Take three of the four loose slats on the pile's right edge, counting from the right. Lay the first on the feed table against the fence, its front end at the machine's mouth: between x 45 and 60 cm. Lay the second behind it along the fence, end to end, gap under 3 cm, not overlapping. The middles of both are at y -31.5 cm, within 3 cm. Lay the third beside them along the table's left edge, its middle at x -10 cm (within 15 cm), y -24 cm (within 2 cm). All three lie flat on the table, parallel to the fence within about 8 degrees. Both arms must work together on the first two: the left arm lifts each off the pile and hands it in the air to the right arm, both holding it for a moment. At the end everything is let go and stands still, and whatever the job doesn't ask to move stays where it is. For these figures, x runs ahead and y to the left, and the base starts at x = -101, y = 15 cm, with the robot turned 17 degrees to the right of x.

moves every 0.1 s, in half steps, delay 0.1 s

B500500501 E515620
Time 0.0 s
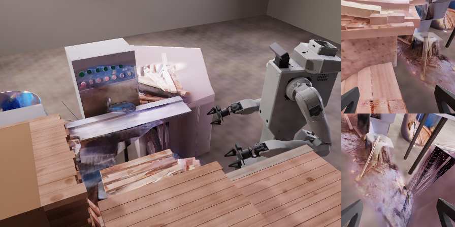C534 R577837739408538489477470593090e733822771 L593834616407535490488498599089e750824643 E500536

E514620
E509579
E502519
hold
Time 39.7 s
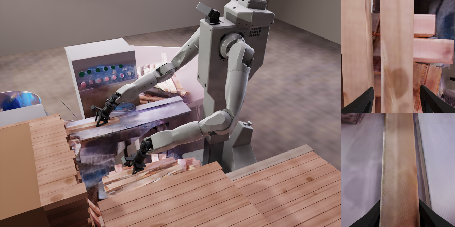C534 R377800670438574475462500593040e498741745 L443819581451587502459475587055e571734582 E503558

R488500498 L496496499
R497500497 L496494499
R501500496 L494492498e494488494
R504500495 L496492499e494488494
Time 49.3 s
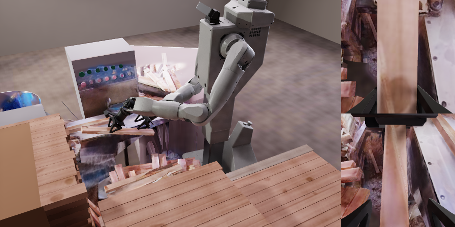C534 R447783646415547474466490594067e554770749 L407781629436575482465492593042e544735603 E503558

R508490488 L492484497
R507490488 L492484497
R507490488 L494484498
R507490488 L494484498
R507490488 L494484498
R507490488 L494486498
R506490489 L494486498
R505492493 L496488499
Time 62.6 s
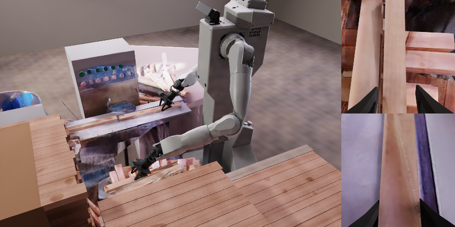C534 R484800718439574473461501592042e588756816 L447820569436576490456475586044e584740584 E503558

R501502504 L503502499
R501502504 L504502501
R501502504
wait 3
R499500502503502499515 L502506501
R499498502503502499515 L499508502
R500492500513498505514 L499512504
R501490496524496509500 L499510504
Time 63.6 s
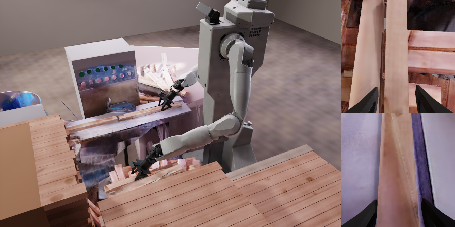C534 R483800719437574476462499593054e587756815 L448821569436576489456475586044e583741585 E503558

R503488492530496511500 L497508503
R501486492529496513500 L497508503
R499484491528496512500 L495508502
R499486491528496510500e509514463 L494506504
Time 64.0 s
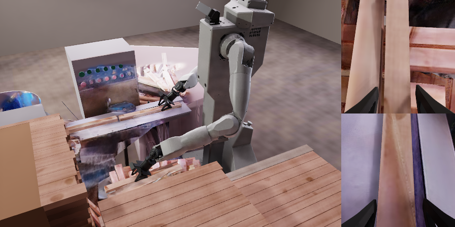C534 R483798719432572488462479590056e585758812 L448824569436576489456476586044e583742586 E503558

R498490493526496509500e519514460 L494506506
R503494491521498507500 L494504506
R503500503510498502500 L495506507
R496500516e518496496 L497508508
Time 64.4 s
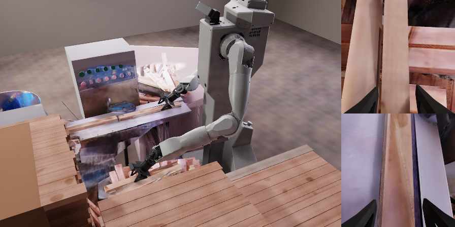C534 R483796718427568500463460584056e587761806 L447826570436576489456475586044e581742587 E503558

R493498521e523496495 L497506508
R500502519 L497502503
R506506506 L497500501
R501502509 L497500501
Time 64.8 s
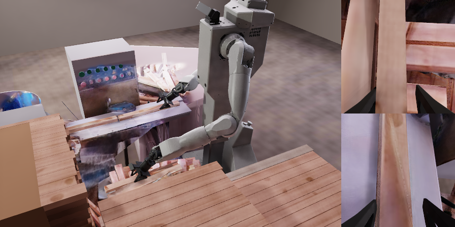C534 R480795722426567501463458583056e589761806 L446827571436576489456475586044e580743588 E503558

R498500512e516496497 L497500503
R498500512e518496496
R502500511
R502498507
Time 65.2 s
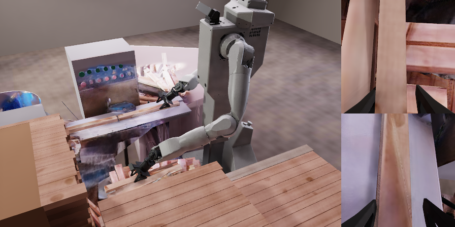C534 R480795722427568499462460583056e590760806 L446828571436576489456475586044e580743588 E503558

R502498505
R502498505
R502500505
R502500505
R502500505
R502498505
R502500505
R502500505
R502500505
R502498505
R502498505
R510480502 L500498500501500498460
R517462500 L500498500501500498460
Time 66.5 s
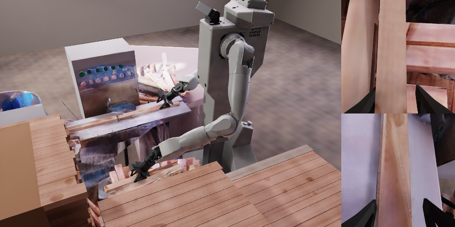C534 R480795723427568499462460583056e590760806 L446828571436576488456476586038e580743589 E503558

R519438500499500502500 L499496504500500500468
R512428502495496502500 L499496504500500500468
R491432512478498509500 L499498504500500500468
R490450509462498510500 L499498502
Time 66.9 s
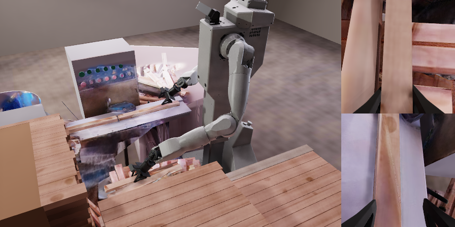C534 R483784724425567498464461585056e586757813 L446828570437577488455477586032e580743589 E503558

R491464518459498508500e533460550 L502476501
R494474523462496505500e542460543 L503454497
R495476519466498505500 L501426496
R498478512469498504500 L500408483
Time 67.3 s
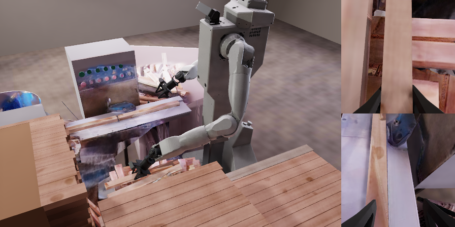C534 R478776728420558482466483593056e589751822 L447826575437577490456476587033e581743588 E503558

R497482509476498502500 L484388496
R495484509482498504500 L469384521
R503490499487496502500 L456384558e488502509
R506496500490498498500 L445384580e475512523
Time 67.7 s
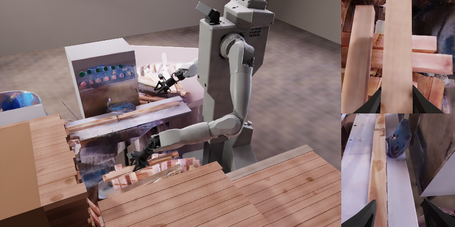C534 R476772731418551473466496594056e592747827 L445808576439578488454478586033e583740584 E503558

R505496498494498498500 L444406607497502503490
R504496495 L450434627490506498490
R505498491 L450450637489506496490
R505498493 L447450636490506498490
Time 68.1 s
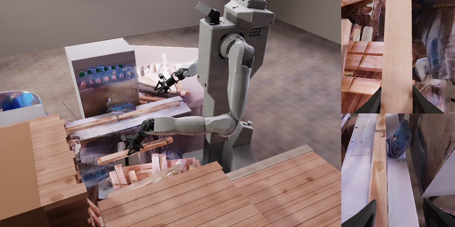C534 R476772732418550472466498594056e593746828 L436795596440579484455483588033e576744591 E503558

R505498493 L442446630489504500490e433528578
R505498493 L442444624487504500490e431526584
R505498493 L444450631487504500490
R505498493 L444454643488506498490
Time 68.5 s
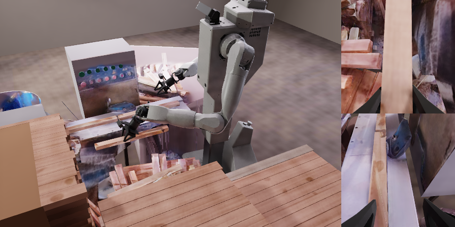C534 R476772732418550472466498594056e593746828 L428789620442579479457493590033e565749605 E503558

R505498493 L443464641490504498490
R504498495 L444480637491500497490e449550724
R503498497 L445508648494498494490e444534720
R503498497 L442526668497498490490e434514712
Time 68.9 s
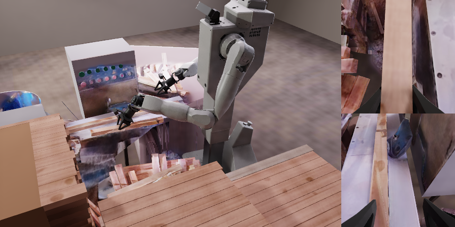C534 R476772731419550471466499594056e593746828 L419783638441577476460498592033e555754624 E503558

L441534674499498491490e434498695
L441532670501498492490e431486673
L447522640502498494490e440478638
R500496500 L455512607e450476603
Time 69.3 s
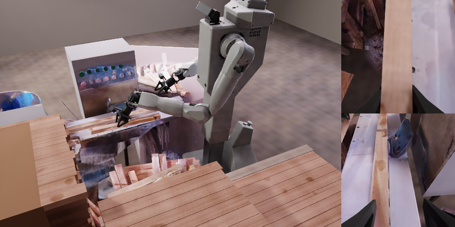C534 R476772731419551471466499594056e593746828 L414790656445580475459501591033e549756644 E503558

L468496565e468480561
L482484521
L490482486
L494488468
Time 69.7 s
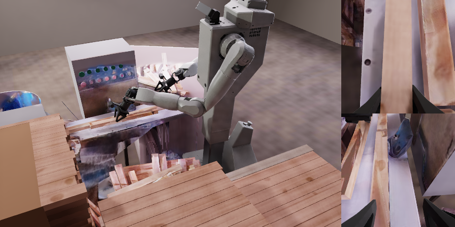C534 R477772731419551471466499594056e593746828 L410792671446581478461499592032e544754657 E503558

L496490475
L496490482
L495488483
L495488483
L496490486
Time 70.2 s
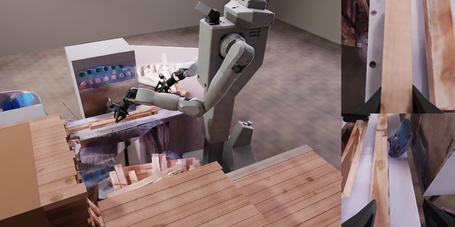C534 R477772731419551471466499594056e593746828 L409792669446581477460500592032e544754656 E503558

L496490488
L495488490
L497490490
L496490492
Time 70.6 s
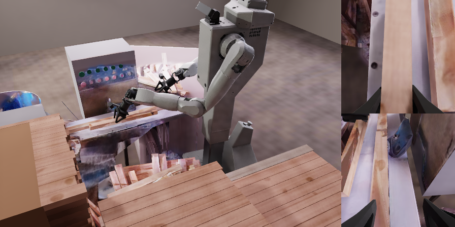C534 R477772731419551471466499594056e593746828 L409792669446581476460500592032e544754656 E503558

L498492493
L498492493
L498492493
L498492493
L498492493
L498494495
L499494497
L498494499
L499494497
L498496499
L498496499
L500496500
L500496500
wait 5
L501512496501498498490
L503522492
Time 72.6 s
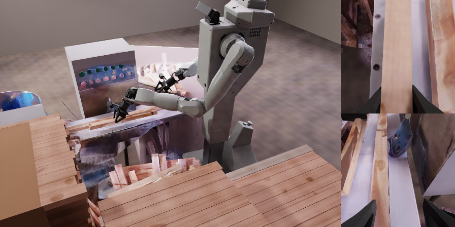C534 R477772731419551471466499594056e593746828 L409791668446580476459500591032e544754655 E503558

L505526493
L505522498501498498490
L504520499
L506522502
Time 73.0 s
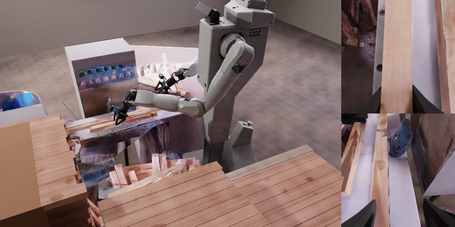C534 R477772731419551471466499594056e593746828 L409795665447581474457501590032e544754655 E503558

L503514503
L502514505
L502516505
L503518503
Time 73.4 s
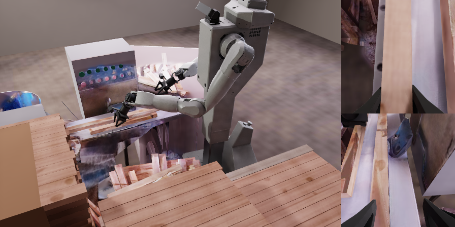C534 R477772731419551471466499594056e593746828 L409798665447581474457500590032e544754655 E503558

L502512505
L502506505
L502504505
L502504505
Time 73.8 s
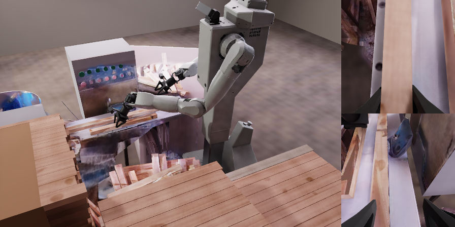C534 R477772731419551471466499594056e593746828 L409799665447581474457500590032e544754655 E503558

L502504505
L503502503
L503500503
hold
L503502503
L503502503
L503502503
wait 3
L499498502501500498526
L499498502501500498526
L500496500500500500524
L501498498500500500505
hold
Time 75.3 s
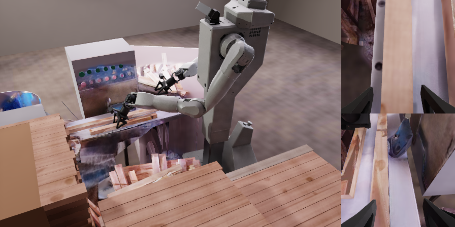C534 R477772731419551471466499594056e593746828 L409799665447581474457500590057e544754655 E503558

hold
L501496498
L501496498
L501496498
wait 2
L504478501
L508458503
L517438500
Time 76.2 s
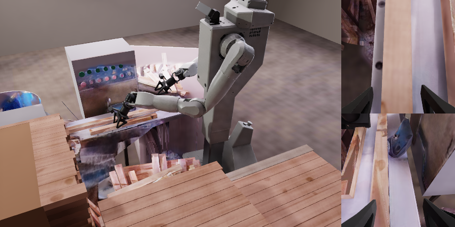C534 R477772731419551471466499594056e593746828 L410797666447581474457501590057e545755656 E503558

L527434490
L552448480496506511500
L570464487494514521500
L591476460491518524500
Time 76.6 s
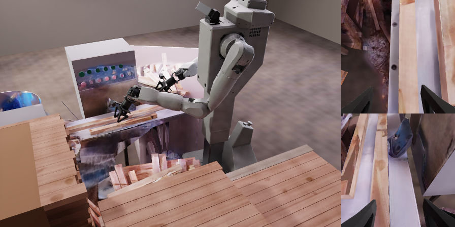C534 R477772731419551471466499594056e593746828 L415783664441577475460499592057e552759658 E503558

L601480413488512523500
L592472409488510523500e622532407
L585466433489512524500e615520420
L570480459494510517500
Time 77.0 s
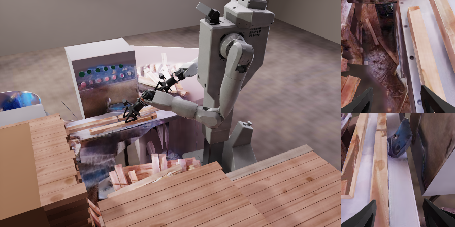C534 R477772731419551471466499594056e594746828 L430777653427565477469500595057e571766642 E503558

L552492474496508511500
L531494479495504507500
L519488483496502505500
L506492494
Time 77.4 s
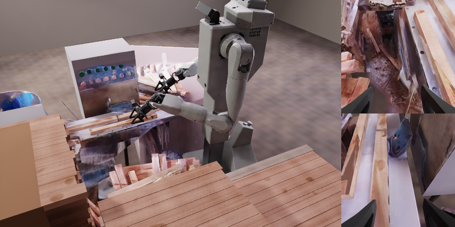C534 R477772731419551471466499594056e594746828 L439776647422559478473500596057e584768633 E503558

L503494499
hold
hold
hold
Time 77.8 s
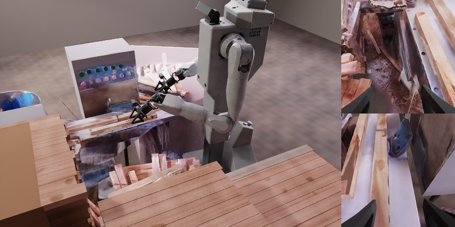C534 R477772731419551471466499594056e594746828 L439775647422558478474501596057e584767632 E503558

hold
hold
hold
hold
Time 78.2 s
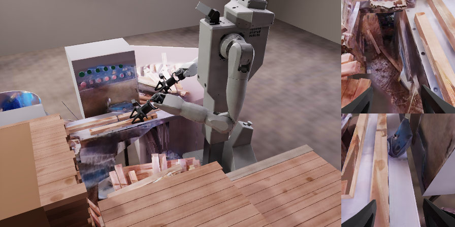C534 R477772731419551471466499594056e594746828 L439775647421558478474500596057e584767632 E503558

hold
hold
hold
hold
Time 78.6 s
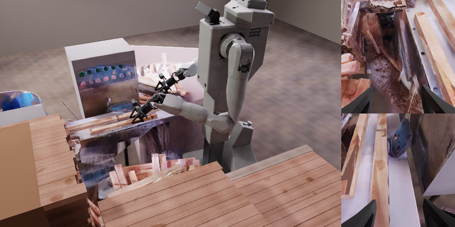C534 R477772731419551471466499594056e594746828 L439775647421558478474500596057e584767632 E503558

hold
hold
hold
hold
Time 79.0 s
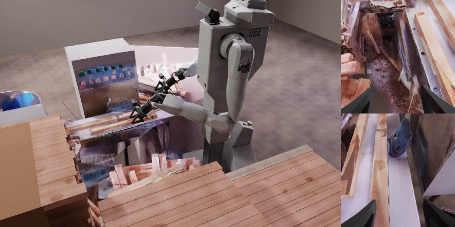C534 R477772731419551471466499594056e594746828 L439775647421558478474500596057e584767632 E503558

done
